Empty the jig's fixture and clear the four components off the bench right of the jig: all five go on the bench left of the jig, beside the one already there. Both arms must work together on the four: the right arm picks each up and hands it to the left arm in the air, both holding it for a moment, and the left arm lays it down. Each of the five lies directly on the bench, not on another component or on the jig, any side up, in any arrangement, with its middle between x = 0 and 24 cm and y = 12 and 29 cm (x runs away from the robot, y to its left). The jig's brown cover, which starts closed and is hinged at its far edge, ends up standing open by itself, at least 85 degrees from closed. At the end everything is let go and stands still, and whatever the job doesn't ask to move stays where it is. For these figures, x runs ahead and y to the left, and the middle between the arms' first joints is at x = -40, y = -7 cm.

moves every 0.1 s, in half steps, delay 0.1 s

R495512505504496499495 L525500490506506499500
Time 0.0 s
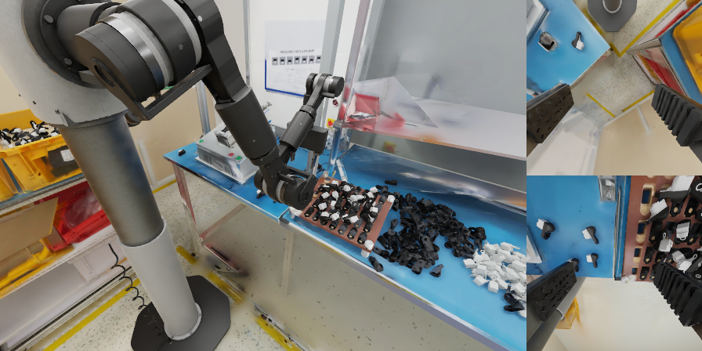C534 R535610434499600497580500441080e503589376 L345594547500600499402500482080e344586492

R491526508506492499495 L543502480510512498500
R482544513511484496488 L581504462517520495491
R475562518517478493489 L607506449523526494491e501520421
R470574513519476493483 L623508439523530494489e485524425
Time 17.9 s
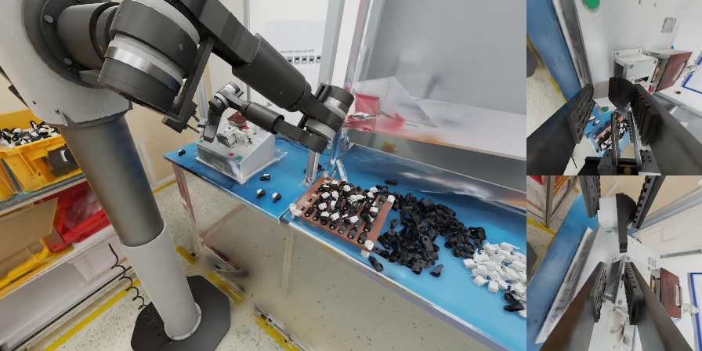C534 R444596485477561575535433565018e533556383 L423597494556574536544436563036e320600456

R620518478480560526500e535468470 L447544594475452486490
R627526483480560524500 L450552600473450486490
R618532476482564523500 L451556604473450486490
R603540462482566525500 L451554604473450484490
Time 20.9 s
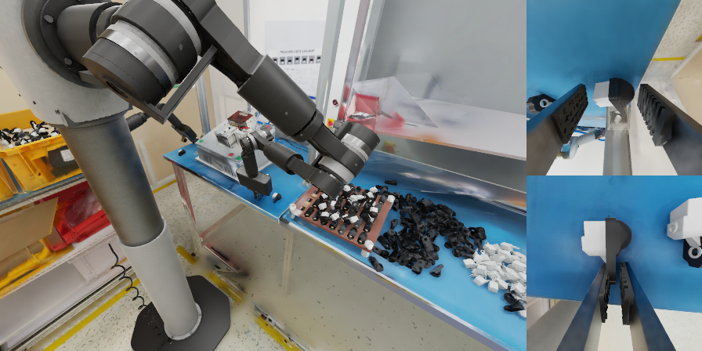C534 R492653435514597522583501444010e535566352 L391651568534585541423500563051e325600464

hold
R498476498 L495478495
R497452494 L492454491
R492436512505488493491 L503440471507512505500
R487428529508478488491 L514434451514524508500
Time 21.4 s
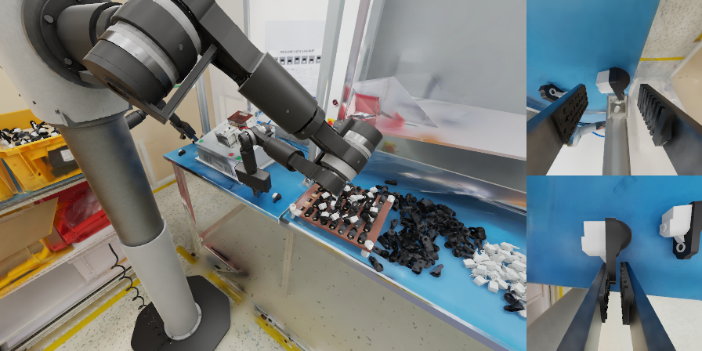C534 R492645435515596523584500446010e536564355 L391643566534584542425497566051e325600462

R475418559515456481491 L527430422520538511500
R466408587522436472491e516458572 L537424405525550514500
R459402594523434470491e524428593 L540424398525554516504
R459400596523432470491 L541426398527554518500e459506487
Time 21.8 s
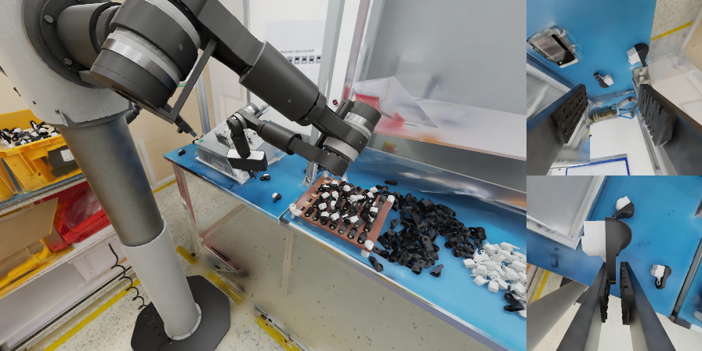C534 R485627450519589542598488483010e539554367 L398626548540581543454477586052e321601456

R453408595523432470491 L545430397527554516500e459506499
R451416592525432467491 L547434397527556518500
R435430586523432468491 L547438395527554518500
R425444582521434470491 L553440394527554516500
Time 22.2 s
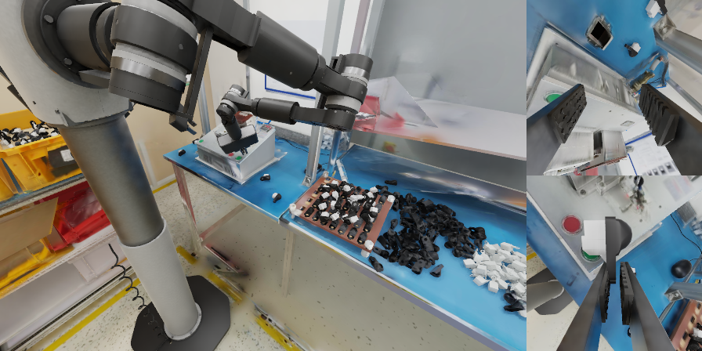C534 R473610469509576564588464530010e542538384 L409612525547578541496455589054e317601455

R410458578523432470491 L555446391527554516506
R405468573523434470491 L557448393527554516506
R394482567521434470491 L557446393527552516500
R389490563521436470491 L556446399525550514500
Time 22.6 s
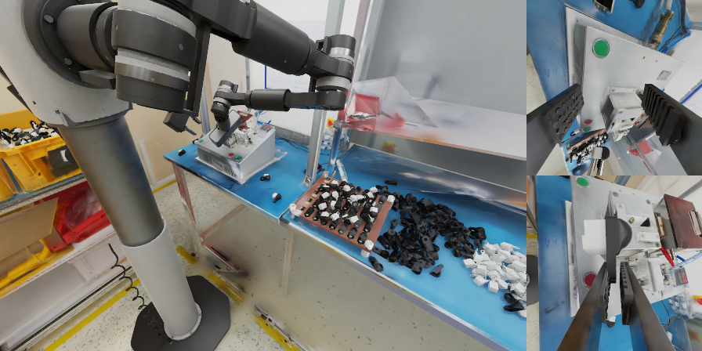C534 R452603485488564576553439559010e537531397 L419602501552577536537441572059e319600457

R413494547515452479491 L542458424518538511500
R439494533510468486491 L530470450513526506500
R471496519507484491491 L516486475507512503500e516494487
R493500505 L503496495e505498481
